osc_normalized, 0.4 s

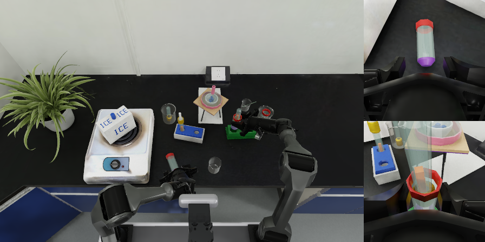R 494 -233 129, 51 72 -46, 82 -57 3, 38. L 258 61 77, 61 21 -77, 31 -95 -1, 61. Camera -117 17 998, 57 1 -82, 0 -100 -2

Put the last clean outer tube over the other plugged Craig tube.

[0.001, -0.002, -0.002, 0.000, 0.000, 0.000, 1.00, -0.005, 0.000, 0.001, -0.008, 0.003, 0.007, -0.45]
